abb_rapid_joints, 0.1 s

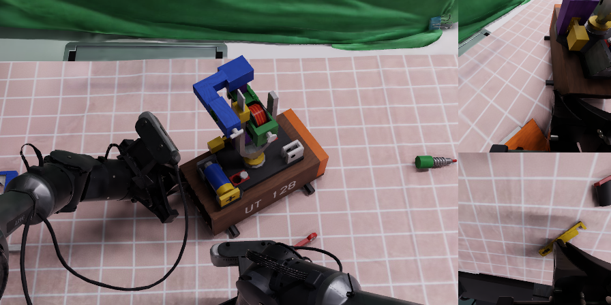R joints 53 107 -64 5 48 45, 193 -7 27, -2 9 -100, 10 -99 -9, 15. L joints -12 114 -62 -80 31 113, 420 102 35, 39 -60 -70, -84 -54 0, 7. Camera -1 14 861, 49 1 -87, 3 -100 0
T_ROB_R: MoveAbsJ [52.6,107.0,-64.4,4.8,47.5,45.2], vmax, fine, tool0;
T_ROB_R: g_MoveTo 15.1;
T_ROB_L: MoveAbsJ [-11.6,114.3,-62.1,-80.2,31.0,112.8], vmax, fine, tool0;
T_ROB_L: g_MoveTo 7.1;

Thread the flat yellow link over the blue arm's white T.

T_ROB_R: MoveAbsJ [52.5,107.6,-64.5,4.4,47.6,45.3], vmax, fine, tool0;
T_ROB_R: g_MoveTo 0.0;
T_ROB_L: g_MoveTo 0.0;
